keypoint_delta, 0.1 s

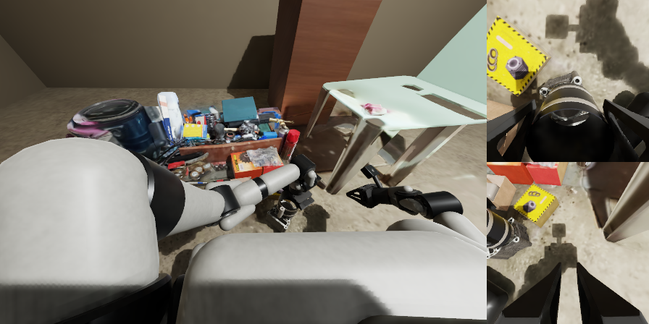R 444 548 342, -37 76 54, 89 14 43, 19. L 227 599 349, 18 98 9, 49 -1 -87, 87. Base. Camera 755, 0 73 69, 100 -1 0

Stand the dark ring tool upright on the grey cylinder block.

R500500500496499498504500502 L499505501496500506504500493 B500500500
